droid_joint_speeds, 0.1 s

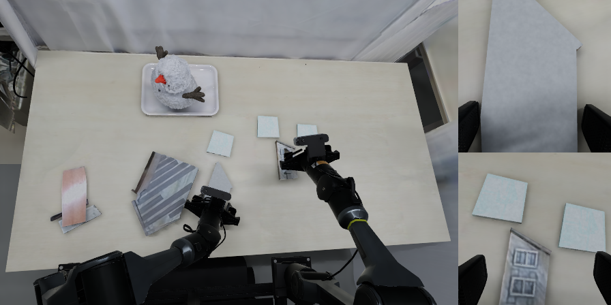R joints -3 87 -39 11 8 -26, 362 -317 136, 61 -2 -79, 16 -98 14, 83. L joints -73 121 -62 58 28 -104, 216 -66 21, 47 -17 -87, -32 -95 1, 83. Camera 154 -1 871, 25 -13 -96, -1 -99 13

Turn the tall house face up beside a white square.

[-0.26, -0.04, -0.56, 0.19, 0.99, -0.31, 0.16, 0.00, 0.01, 0.04, 0.09, -0.07, -0.06, 0.57]
